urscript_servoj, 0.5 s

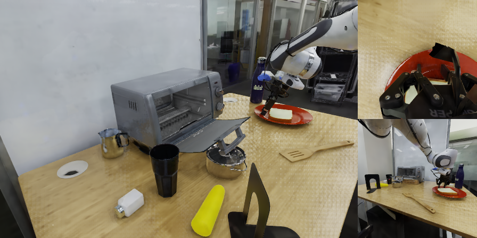R joints -32 53 -5 -70 30 132 106, 685 -419 27, 34 14 -93, 34 -94 -2, 50. Camera 312 519 411, 66 -63 -41, -70 -72 -3
servoj([-0.5605, 0.9304, -0.0880, -1.2279, 0.5264, 2.3059, 1.8539])
rq_move(111)

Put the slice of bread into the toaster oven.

servoj([-0.6063, 0.8849, -0.0728, -1.3260, 0.5526, 2.3550, 1.7608])
